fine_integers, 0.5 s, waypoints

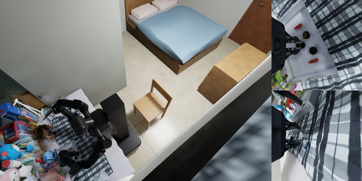R 201 -142 27, 19 63 -75, -97 0 -25, 38. L 433 -37 36, 15 -10 -98, 50 87 -1, 16. Camera -88 562 1846, -31 -41 -86, -80 60 0
20141,-14172,2716,-18233,16575,3908,3777,43305,-3683,3552,7696,28664,-815,1600

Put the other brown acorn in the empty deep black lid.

20115,-14099,2400,-18233,16575,3906,3684,43168,-3684,3208,7704,28689,-783,248
